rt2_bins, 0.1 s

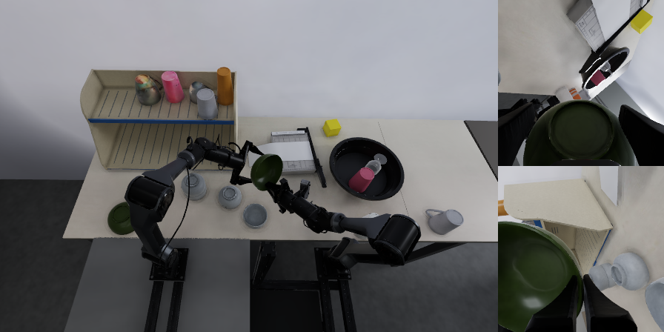R 238 -64 179, 72 64 -27, -29 -8 -95, 6. L 298 -17 213, 4 -83 -55, 71 -37 60, 98. Camera -181 33 1017, 52 -2 -86, -1 -100 2

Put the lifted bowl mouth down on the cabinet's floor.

0 128 128 128 128 128 128 255 127 126 128 128 128 128 4
